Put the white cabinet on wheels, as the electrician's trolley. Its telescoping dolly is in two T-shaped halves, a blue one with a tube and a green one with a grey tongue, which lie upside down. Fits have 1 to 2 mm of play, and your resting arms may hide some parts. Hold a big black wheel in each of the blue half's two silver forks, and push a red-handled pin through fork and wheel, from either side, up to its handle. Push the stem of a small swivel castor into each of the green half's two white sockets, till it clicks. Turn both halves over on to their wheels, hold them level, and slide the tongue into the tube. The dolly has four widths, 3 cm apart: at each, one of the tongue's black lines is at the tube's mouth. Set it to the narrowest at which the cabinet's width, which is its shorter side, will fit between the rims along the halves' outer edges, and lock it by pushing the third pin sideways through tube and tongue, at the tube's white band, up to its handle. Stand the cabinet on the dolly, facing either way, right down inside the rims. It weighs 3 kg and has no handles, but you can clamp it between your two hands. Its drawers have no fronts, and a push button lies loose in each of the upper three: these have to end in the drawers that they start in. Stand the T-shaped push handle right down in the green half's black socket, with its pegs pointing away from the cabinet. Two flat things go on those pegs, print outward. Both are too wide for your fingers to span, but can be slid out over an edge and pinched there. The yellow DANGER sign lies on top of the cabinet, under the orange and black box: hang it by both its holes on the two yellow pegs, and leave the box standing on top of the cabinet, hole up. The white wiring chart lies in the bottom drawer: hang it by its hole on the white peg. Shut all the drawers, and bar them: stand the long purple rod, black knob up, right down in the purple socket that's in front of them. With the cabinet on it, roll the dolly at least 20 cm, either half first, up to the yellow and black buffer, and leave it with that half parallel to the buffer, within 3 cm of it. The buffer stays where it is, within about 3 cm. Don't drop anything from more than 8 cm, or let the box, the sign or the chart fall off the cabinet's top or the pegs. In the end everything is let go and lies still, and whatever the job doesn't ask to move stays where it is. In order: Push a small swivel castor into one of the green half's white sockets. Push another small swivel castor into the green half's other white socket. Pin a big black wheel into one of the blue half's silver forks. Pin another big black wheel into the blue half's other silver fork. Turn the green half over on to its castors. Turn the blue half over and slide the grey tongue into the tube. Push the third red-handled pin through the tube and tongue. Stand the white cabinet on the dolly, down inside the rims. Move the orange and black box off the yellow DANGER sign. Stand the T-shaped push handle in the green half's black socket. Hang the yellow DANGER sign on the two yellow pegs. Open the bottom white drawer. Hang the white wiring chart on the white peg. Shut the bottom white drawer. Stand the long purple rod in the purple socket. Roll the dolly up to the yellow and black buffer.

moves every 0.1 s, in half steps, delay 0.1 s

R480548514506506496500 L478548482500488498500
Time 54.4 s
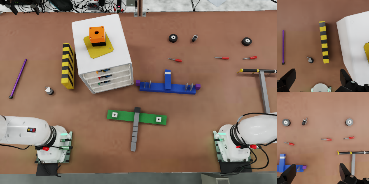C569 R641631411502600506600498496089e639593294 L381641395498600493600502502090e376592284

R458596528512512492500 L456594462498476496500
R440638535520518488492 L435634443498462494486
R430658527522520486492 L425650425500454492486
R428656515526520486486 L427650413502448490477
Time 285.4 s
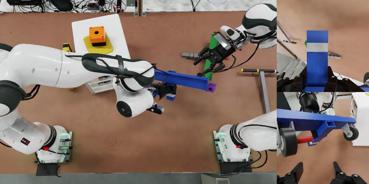C569 R578688354429559460462516591065e646592277 L547698338561560552421550535039e407603301

R611576641507540432500 L589562599428446467490
R609578639509542434500 L581560595430444467490
R607580639511544436500 L573562595432442469490
R605582639513546440500 L563564593432440471490
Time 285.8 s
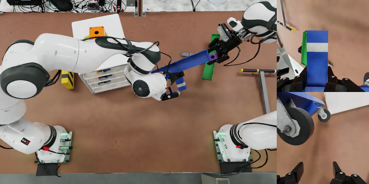C569 R595698375445581480492518598064e644592280 L557703353556568547426567493039e415614315

R605586639513546444500 L555566591432438471490
R601594637514544448500 L549568586434436471490
R599602637514542452500 L543570582436436471490
R579612619508528466500 L535572578438434473490
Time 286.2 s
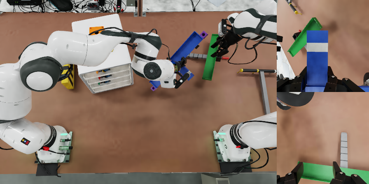C569 R610708394467594502522506597064e641592286 L563707367552574543445567451039e419624323

R561618605502514478500 L529574574438432475490
R537610576498504486500 L521576570438430475490
R517600558496500492500 L515578568440430475490
R500578540496496496500 L505582564442428477490
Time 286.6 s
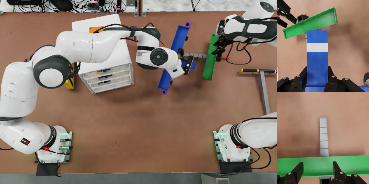C569 R619722406478597509534499594064e636595299 L565711378547579539476554419039e423632327

R490560528496494498500 L497584562442426479490
R490546520498494500500 L489590556444424481490
R490538516498494502500 L484594552444424481490
R494530514498494502500 L480606544446422484490
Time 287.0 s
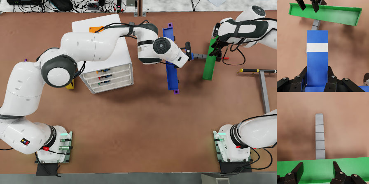C569 R619730409480598508535500594064e634597306 L563717387542584534514531406039e425639330

R498524514498494500500 L474616540448422484490
R498520514498494500500 L480624530456430488490
R498518514498492500500 L484628520462440490490
R498518512498492500500 L494616510472460494490
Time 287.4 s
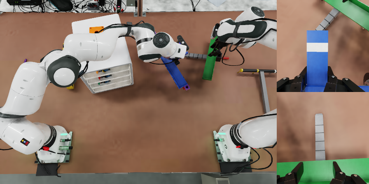C569 R619731409479597508535500594064e633598307 L559726392537588530549509414039e426644331

R498520512498492500500 L498606502482476496490
R498518510 L502592502488488498490
R498514508 L502582502490492498490
R498508506 L484572490486494506490
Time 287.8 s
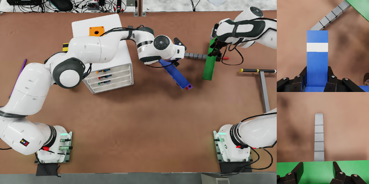C569 R618733410479598507532500595064e633599309 L558734393535589528559503419039e428648332

L464570476480494514490
R498496498 L446568464476494522490
R498494494 L434564453474496526490
R498494492 L430556449472498528490
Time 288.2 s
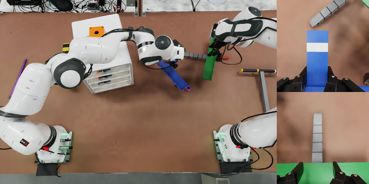C569 R618734411479598507532500595064e632600311 L555738390528593524561502421039e428648332

R500494494 L424550447472500528490
R500494494 L420548447472500530490
R500494494 L418548447472500530490
R500494496 L440554463476500522490
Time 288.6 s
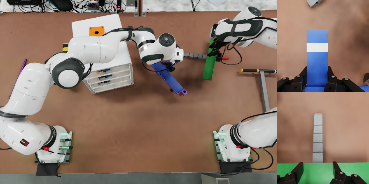C569 R618734411479598506531500595064e633600311 L546740383515598514561502421039e428647331

R500494496 L464560482482500514490
R500494496 L486560498486500508490
R500494496 L500562508488498504490
R500494496 L506562502490510504490
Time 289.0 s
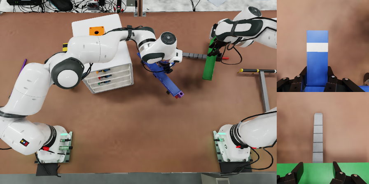C569 R618734411479598506531501595064e633600311 L542741380508599509561502421039e429647331

R500496496 L506562496490522504490
R502498496 L502562488490532504490
R502500494 L498560486490534504490
R502502494 L496558484490536504490
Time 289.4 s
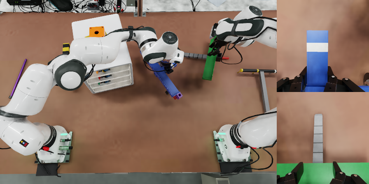C569 R618733411479598507531500595064e633599311 L545742380509599508550503414039e430649330

R502502494 L496556482490536504490
R502502496 L494554482490536504490
L494554482490538504490
L492554484490538504490
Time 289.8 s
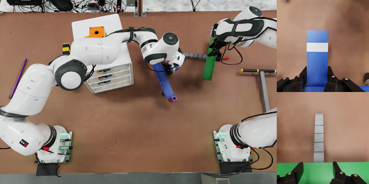C569 R618733410479598506531501595064e633599310 L546742378509599507532503405039e431649330

L490556484490538504490
L488556490490524504490
L486556494490512502490
L484554500490504502490
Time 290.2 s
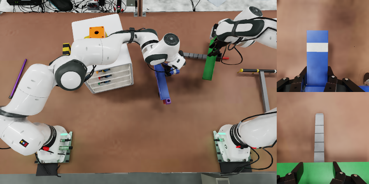C569 R618733410479598506531501595064e633599310 L547742376509599505515503401039e431650330

L484554502490502502490
L484554502490500502490
L484554500490500502490
L486550500492500502490
